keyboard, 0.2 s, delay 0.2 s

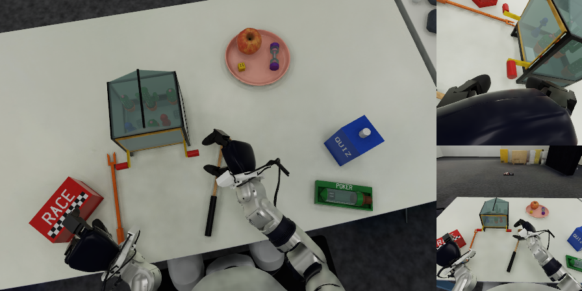R -31 672 188, -84 53 15, -10 -40 91, 48, tips -21 55 132, -23 111 126, -47 35 52. L -305 659 35, -48 54 69, -44 -83 34, 48, tips 22 56 133, 20 109 132, 49 36 55. Camera 755, 0 95 30, 100 0 0

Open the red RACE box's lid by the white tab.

R> w1 x4 L> a2 f7 s2 k1 q1 j1 x4
